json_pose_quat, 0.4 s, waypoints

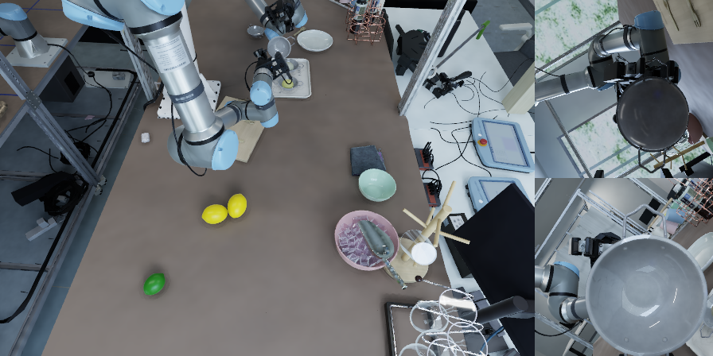R 351 53 215, 2 99 -15, 56 -13 -82, 36. L 422 154 297, -1 -100 0, 50 -1 -87, 48. Camera 413 -1129 1003, -3 57 -82, 100 6 1
{"right": {"position": [0.351, 0.053, 0.215], "rotation": [0.622, -0.727, -0.214, -0.198], "gripper": 0.036}, "left": {"position": [0.422, 0.154, 0.297], "rotation": [0.177, 0.187, 0.681, -0.685], "gripper": 0.048}}

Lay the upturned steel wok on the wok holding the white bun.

{"right": {"position": [0.315, 0.081, 0.236], "rotation": [0.680, -0.683, -0.179, -0.195], "gripper": 0.020}}
